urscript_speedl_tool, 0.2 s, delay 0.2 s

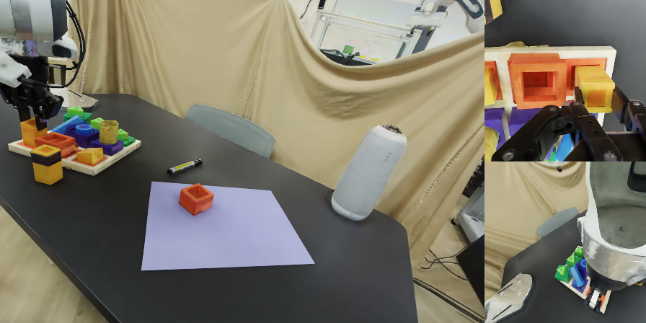R -428 271 545, -11 98 18, -99 -13 10, 34. Camera 347, 11 41 90, 97 -25 0

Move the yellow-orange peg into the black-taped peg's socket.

speedl(in_tool([0.000, -0.003, -0.001, 0.00, 0.00, 0.00]), a=5)
rq_move(253)
